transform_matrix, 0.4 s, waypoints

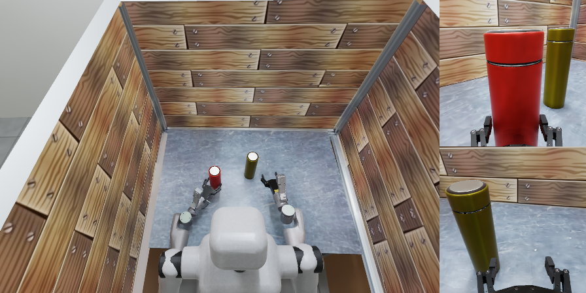R 463 -224 141, 95 15 -26, 15 -99 -1, 70. L 454 87 99, 82 -58 0, -58 -82 0, 70. Camera -104 47 1302, 56 0 -83, -3 -100 -2
right matrix: 0.262 0.149 0.954 0.463 0.031 -0.989 0.146 -0.224 0.965 -0.008 -0.263 0.141; gripper: 0.070
left matrix: 0.002 -0.579 0.815 0.454 0.004 -0.815 -0.579 0.087 1.000 0.004 0.001 0.099; gripper: 0.070

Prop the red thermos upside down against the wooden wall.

right matrix: 0.258 0.158 0.953 0.461 -0.008 -0.986 0.165 -0.217 0.966 -0.050 -0.253 0.142
left matrix: 0.002 -0.579 0.815 0.454 0.005 -0.815 -0.579 0.087 1.000 0.005 0.001 0.104; gripper: 0.042
